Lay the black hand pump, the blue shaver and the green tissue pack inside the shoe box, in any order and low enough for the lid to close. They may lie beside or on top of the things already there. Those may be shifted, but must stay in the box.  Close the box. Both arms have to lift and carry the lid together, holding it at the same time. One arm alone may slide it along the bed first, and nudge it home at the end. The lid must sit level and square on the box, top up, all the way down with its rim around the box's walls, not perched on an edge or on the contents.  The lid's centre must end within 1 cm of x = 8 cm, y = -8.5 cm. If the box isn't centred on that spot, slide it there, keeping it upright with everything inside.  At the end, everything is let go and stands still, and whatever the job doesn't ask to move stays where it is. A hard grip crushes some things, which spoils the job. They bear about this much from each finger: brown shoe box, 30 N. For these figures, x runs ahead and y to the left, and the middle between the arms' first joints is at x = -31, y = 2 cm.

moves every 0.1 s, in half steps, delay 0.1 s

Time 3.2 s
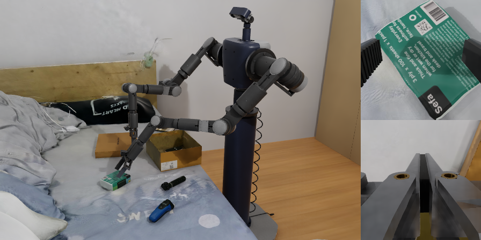C520 R430712706502598478462521590000e487644779 L415716635439577483474500597075e546647627

R504504501 L495494507e491488484
R504504501 L494488498
R504504500 L497492501
R503504499 L497494503
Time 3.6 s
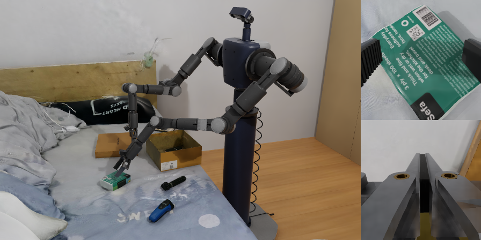C520 R430712706502598479462520590000e488644779 L414716636439577483474501597075e545645626

L497494503
L499496504
L499496502
hold
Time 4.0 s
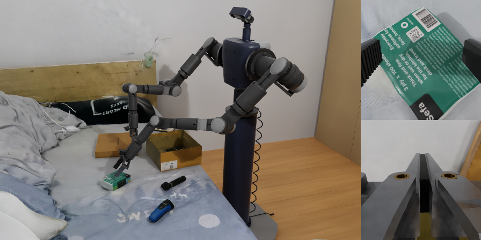C520 R430713706502598479462520590000e488644779 L414715636438577483474500597075e544645626

hold
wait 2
L499526502500500500487
L497550501500500500487
L504544508501504498485
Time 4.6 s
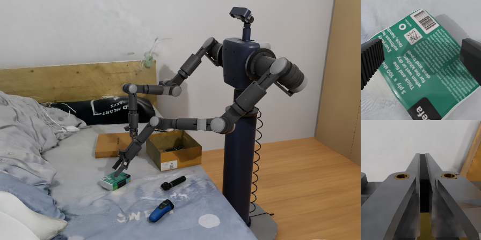C520 R430713706502598479462520590000e488644778 L413720635438577483474500597060e544645626

L510536514502506494496e496494492
L529520532502514488500e499496480
L544506547503524482500
L554508561504526478500
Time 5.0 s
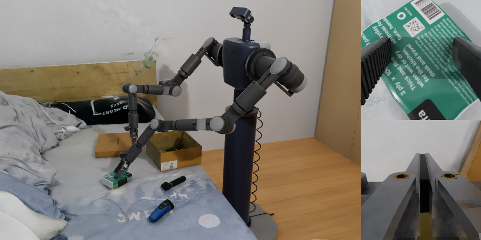C520 R431713706502598479462520590000e488644778 L417721644442581492487500599059e543644625

L554508561502526477500
L556506566502528477500
L556504566500528478500
L558506567498528476500
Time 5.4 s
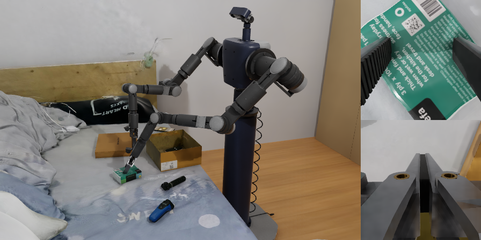C520 R431713706502598479462520590000e488644778 L428722657455589503507500600059e542642625

L558506569498530476500
L553504565498528478500
L551504562495526479500
R501500496 L536490546497518486490
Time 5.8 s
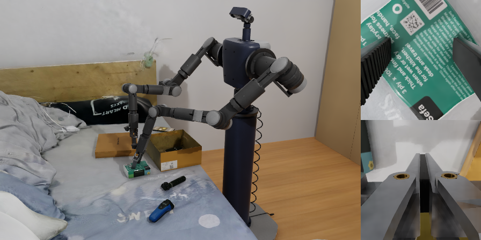C520 R430713706502598479462520590000e488644778 L439722670472596508528501596059e539637630

R502502494 L521474529498510493490
R513510471 L515464499505492493460
R521518450 L513456483511478493460
R530522437e508482469 L517474455523456489464
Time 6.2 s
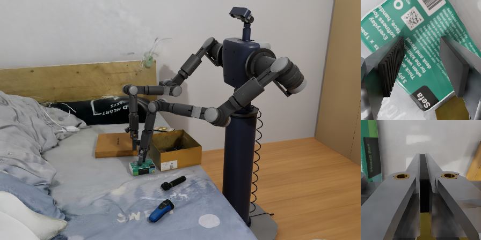C520 R433715701502598479462520590000e489643775 L445718672479597510524495597016e539637629

R532524431e507478464 L527496433533436485484
R523534449 L531510422534432483500
R517544466 L532516431532436484500e542538428
R511538483 L523536451521458489500e530524447
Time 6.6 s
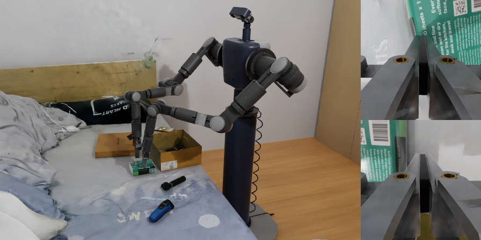C520 R437723690502598479462520590000e490640769 L451717659482595525474471592000e544642619

R506528496 L512554468508482495500
R500516500 L507546488503492497500
R502504501 L505532498
L502516501
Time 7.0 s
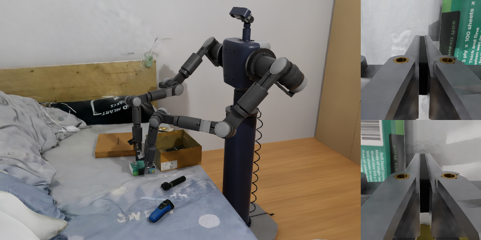C520 R438727690502598479461520590000e491639768 L452725655482594527465468588000e547646614

Re493498508 L502504501
Re493498508
R494500504
hold
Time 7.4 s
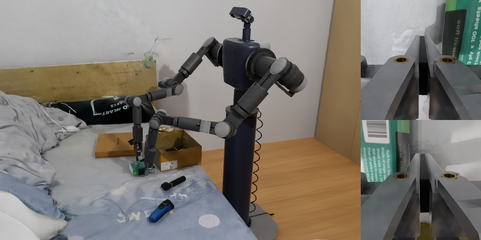C520 R438727689502598479461520590000e490639768 L452727655482594527465468588000e548646615

hold
hold
hold
hold
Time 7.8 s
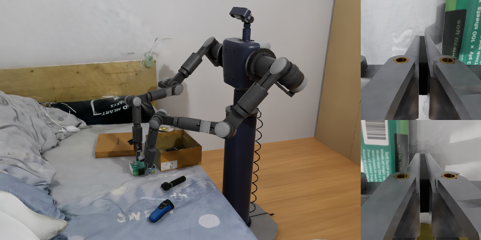C520 R438726689502598479461520590000e490639768 L453727655482594528465468588000e547646615

hold
R506502489500502500500 L493500512500502500500
R510500478500504500500 L486500527500504500500
R512500474500504500500 L481498533500504500500
R512498473500504500500 L481496533500506500500
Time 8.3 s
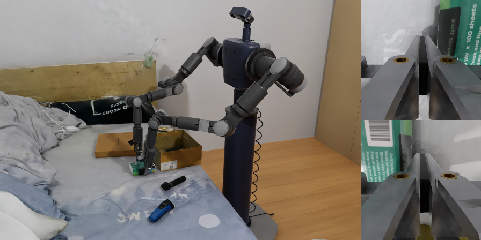C520 R439727686501598479464520591000e491638766 L451728659483595528467468589000e545644617

R510498478 L486498525e479474505
R508498484498502499500 L489496517e484478496
R504500491 L494498504
R504500495e495494502 L497496503
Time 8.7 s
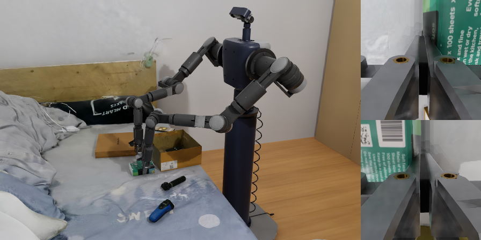C520 R439727685500598480465519592000e491636764 L449728660484595527468469590000e542640619

R503498497 L498498506
L498498506
R501498496 L498498506
R501498496 L498498506
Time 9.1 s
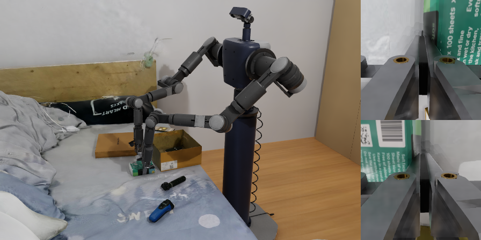C520 R439727685501598480466519592000e490636765 L449728660484595527469469590000e541639619

R501498496 L498496506
R501498496 L499496504
R501478498 L495476507
R498456499 L492454510
R492428504502500501500 L488426515
R488408508 L485404516
R488392508 L482390519e479458481
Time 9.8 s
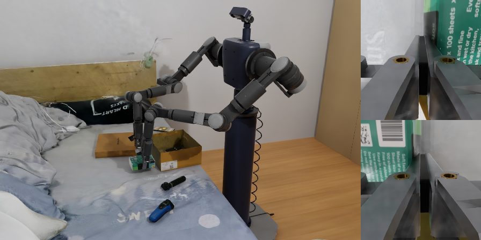C520 R439714687501598482466518592000e488634766 L449715662485595527468470590000e539635618

R488388510499498502500 L483384522e477450483
R496400518 L493394523
R505410526501498503500e475488527 L503404533500498504500
R528442545503498503500e484518543 L526436555
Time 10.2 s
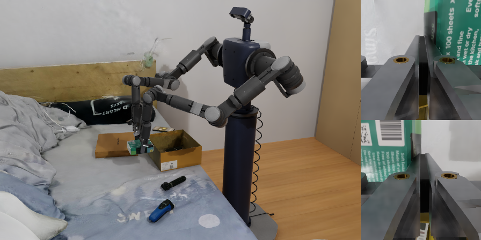C520 R439693691501598482466517592000e484633770 L448694666484595526467470589000e536630616

R541468560503496503500 L544464570
R559492569503496503500 L562490579e515530506
R570506575 L572502587502500501500e519540511
R576514582504498501500 L577506586
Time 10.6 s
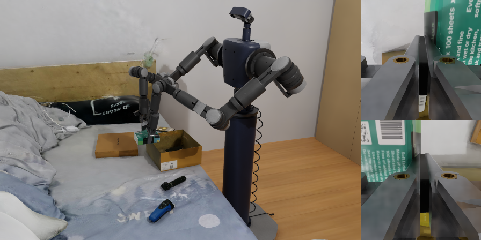C520 R450688705499599485464514592000e485641781 L459690681483595526466470589000e539634618

R577516585506498502500 L579508592502500501500
R575514579506496502500 L576508588
R571514574 L573508585503500499500
R547510550 L551506562e522536544
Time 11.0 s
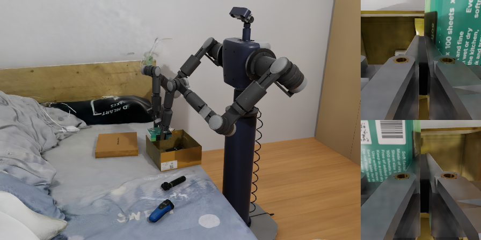C520 R465690722498599488463510592000e489651792 L475692698483595526465470589000e543643624

R529508530502498501500 L533502542e518530539
R516504515 L517498528
R506502502e496498509 L504498512
Re493496506 L500496506
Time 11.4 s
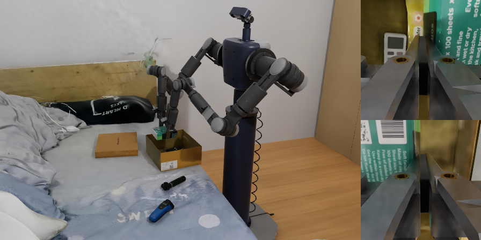C520 R469692726498599489462509592000e490655797 L479693702483595526465470589000e545646629

L500496504
L498496506
L498496506
L499496504
L498496506
R502534501 L503532503
R503568503 L504566501
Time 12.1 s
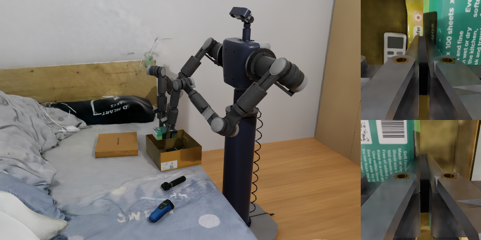C520 R468694726497599489461509592000e491656799 L478695702482595526465469589000e547648629

R509590505 L506588500
R507594503 L506592502e545550517
R506588502 L504588501e545548523
R507578505 L508578507
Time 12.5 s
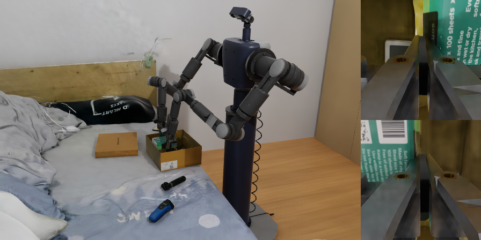C520 R469712726497599489461509592000e496661804 L479713702482595526465469588000e553655629

R506556507e511510523 L508556501
R504538508e501504520 L506536496
R498520512 L507518488e524520505
R494508515 L510508478e525522501
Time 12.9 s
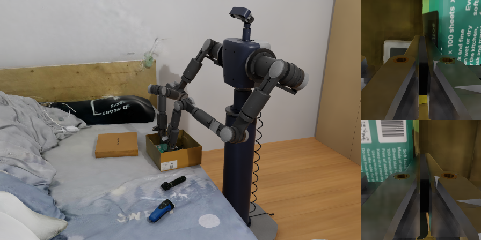C520 R470720726498599488461510592000e499663808 L480721702482595527466468589000e557659630

R495502513 L511502487
R496500509 L507502488
R499500504 L503502493
hold
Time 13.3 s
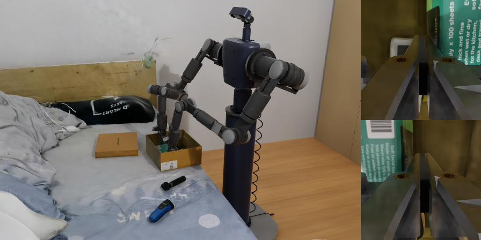C520 R469721728498599488461510591000e498663809 L481721700482594528466467588000e559661630

hold
hold
R500452500 L500448500
R500402500 L500400500
R487386500499498504514 L491384495501498503514
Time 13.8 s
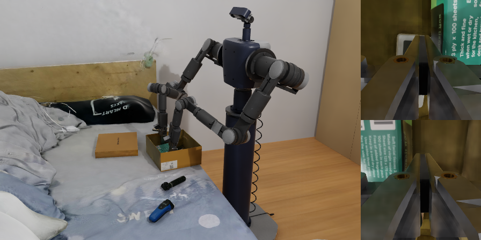C520 R470712730499599490461509592000e495661809 L482712699483595527465469588000e557659630

R482390502499496504505 L493390489499498502507
R452424525499484508508 L493424450497492501521
R424454544500472513500 L491452415496488499515
R401480570503468516510e448452581 L493482382493484495538
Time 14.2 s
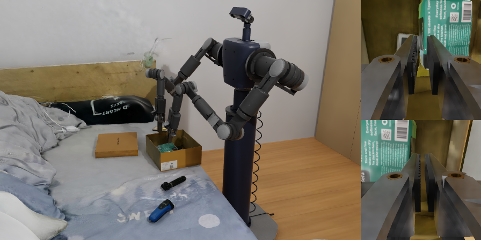C520 R462695734496599488448508585005e487653811 L482695690482595525461470587019e553655626

R391494581504462517509e454450594 L494496369491482495529
R387504590506462517511 L495504366491480495539
R390510587506464517507 L495506366491480495525
R392520588506462517505 L496516364491480495521
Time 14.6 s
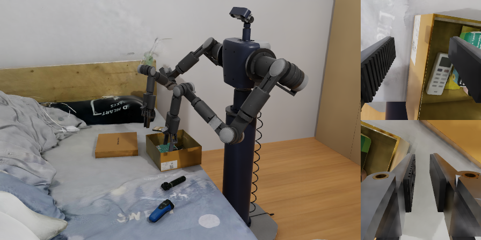C520 R440695749487598487424498565017e480645828 L481696663484597517448477582065e555654614

R396528585504462517500 L496524364491480495509
R395534587505462515500 L497534364491482495505
R397534585505462515500 L498536369491482495500
R397536585505462515500 L499538365491480495500
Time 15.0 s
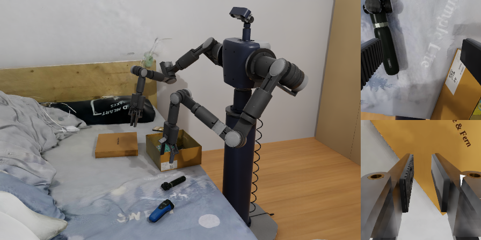C520 R417701765478596484408486537018e479639843 L480702636486599509437484576072e559653602

R397536587505462515500 L499538367491480495500
R400536584505464515500 L500538370489480494500e518496468
R400536584505464515500 L499538367489480494500e514494473
R404534579503464514500 L499538371494480493500
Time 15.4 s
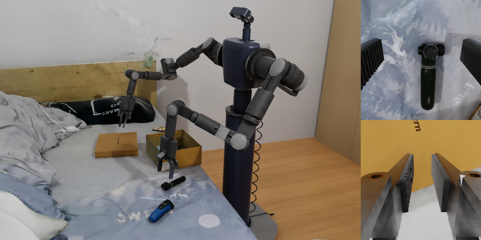C520 R396709781473594480404473505018e480636850 L480710609489599501427491567072e563652594

R407534576503466514500 L500538370492480493500
R433522554503476510500 L501536372491482495500
R459514534500488504500 L500532380491484495500
R480504514499494502500 L500522408493486495500e493484491
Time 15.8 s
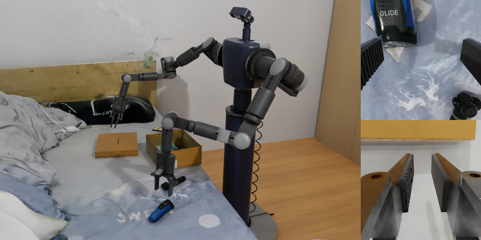C520 R381715794470592476407466486018e479634851 L479718583494600494418498557072e564648588

R497502503 L502512443497490497500e492492499
L500506477
L498500495
hold
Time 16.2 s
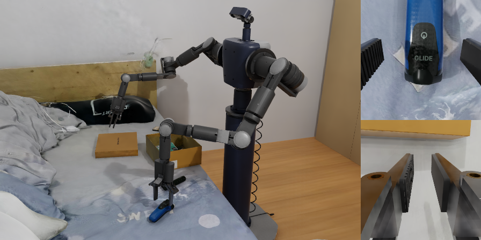C520 R380715795470592476407466486018e478634850 L480719574495600492416500554072e563646587

hold
L495526496
L490552492500502500500
L496550494500502500495
L499540497500500500495
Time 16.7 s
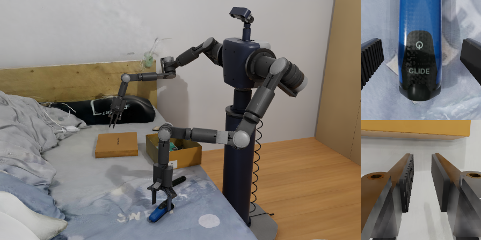C520 R380715795470592476407466486018e478634850 L478727573495600492416500554072e563647588

L500524500501500498495
L502510501501500498490
L500502500500500500490
L502500501500500500490
